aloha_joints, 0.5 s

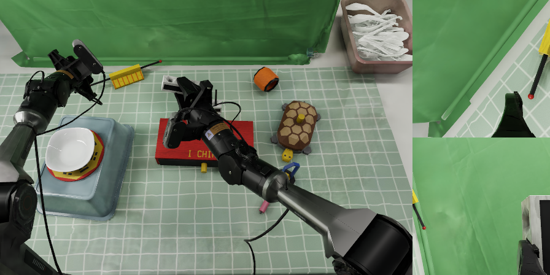R joints 44 98 -66 27 -25 -94, 406 42 297, 84 54 -6, 24 -27 93, 26. L joints 3 106 -84 3 19 51, 542 326 193, 79 4 -61, -48 -57 -66, 30. Camera 6 -30 848, 45 2 -89, 2 -100 -2
[0.045, 1.844, -1.465, 0.050, 0.328, 0.890, 0.30, 0.772, 1.704, -1.156, 0.465, -0.441, -1.634, 0.26]

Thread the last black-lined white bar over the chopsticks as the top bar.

[0.009, 2.055, -1.619, 0.273, 0.356, 0.833, 0.29, 0.712, 1.716, -1.081, 0.346, -0.554, -1.719, 0.00]
